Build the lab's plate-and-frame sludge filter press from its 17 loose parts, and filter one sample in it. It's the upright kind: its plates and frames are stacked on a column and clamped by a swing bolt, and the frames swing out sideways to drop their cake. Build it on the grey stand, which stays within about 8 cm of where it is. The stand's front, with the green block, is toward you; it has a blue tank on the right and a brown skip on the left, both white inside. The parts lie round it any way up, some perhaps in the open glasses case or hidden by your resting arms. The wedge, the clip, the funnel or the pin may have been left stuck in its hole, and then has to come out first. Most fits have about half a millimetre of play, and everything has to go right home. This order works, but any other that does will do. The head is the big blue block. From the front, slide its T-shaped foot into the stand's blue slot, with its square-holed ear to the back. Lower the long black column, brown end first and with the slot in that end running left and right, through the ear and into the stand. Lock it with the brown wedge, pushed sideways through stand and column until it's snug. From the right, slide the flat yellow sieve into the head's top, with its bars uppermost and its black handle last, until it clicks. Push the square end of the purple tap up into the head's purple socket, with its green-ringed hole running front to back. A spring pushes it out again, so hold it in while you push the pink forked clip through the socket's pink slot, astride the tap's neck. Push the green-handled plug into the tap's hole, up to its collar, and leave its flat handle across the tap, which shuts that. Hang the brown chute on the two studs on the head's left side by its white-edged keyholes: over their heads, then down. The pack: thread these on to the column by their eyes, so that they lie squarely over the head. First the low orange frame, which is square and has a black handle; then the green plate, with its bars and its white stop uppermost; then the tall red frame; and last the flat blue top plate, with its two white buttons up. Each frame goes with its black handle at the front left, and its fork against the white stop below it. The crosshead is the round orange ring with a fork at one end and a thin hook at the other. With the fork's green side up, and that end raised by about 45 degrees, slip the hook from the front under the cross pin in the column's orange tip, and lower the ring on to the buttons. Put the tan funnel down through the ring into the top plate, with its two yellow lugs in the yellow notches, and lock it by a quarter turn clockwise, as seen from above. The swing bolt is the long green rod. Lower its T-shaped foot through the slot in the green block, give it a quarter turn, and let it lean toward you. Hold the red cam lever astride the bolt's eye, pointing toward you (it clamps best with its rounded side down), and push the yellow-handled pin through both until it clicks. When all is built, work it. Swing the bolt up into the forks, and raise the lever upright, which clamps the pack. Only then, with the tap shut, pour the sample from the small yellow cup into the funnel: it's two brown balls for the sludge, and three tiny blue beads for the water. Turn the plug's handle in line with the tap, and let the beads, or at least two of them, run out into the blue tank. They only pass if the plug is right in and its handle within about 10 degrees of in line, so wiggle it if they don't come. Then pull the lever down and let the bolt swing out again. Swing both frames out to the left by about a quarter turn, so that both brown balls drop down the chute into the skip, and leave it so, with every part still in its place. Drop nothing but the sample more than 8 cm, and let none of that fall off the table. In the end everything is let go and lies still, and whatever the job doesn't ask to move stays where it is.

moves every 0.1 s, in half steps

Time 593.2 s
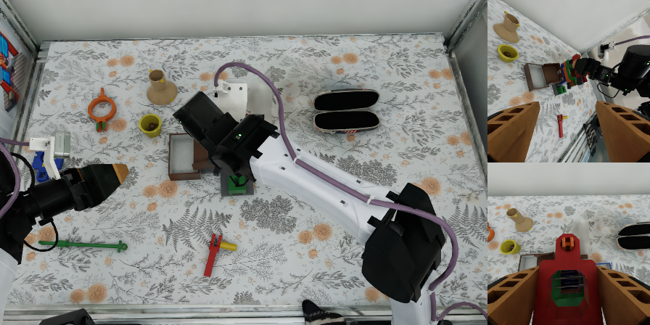C565 R493672351502571570600499498068 L443658319573537557560425472074

R498524501
R498524501
R498516501
R498514501
R498512501
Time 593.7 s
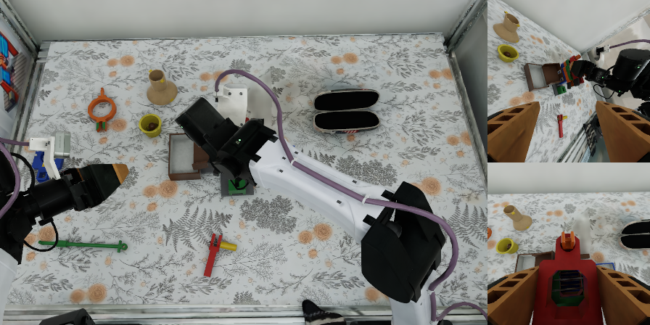C565 R493675351501571571600500498068 L443658319573537557560425472074

R500514500
R501516502
R501516502
R500516500
R500512500499496498490
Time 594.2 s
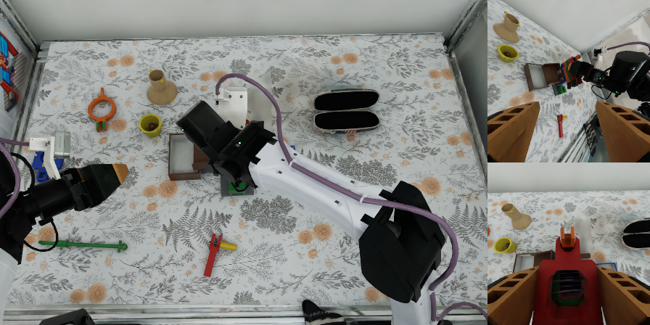C565 R493677351501571571600500498068 L443658319573537557560425472074

R500510500498494497490
R502506499498490497490
R502504499498488497490
R503504500497486500490
R503504500496486498490
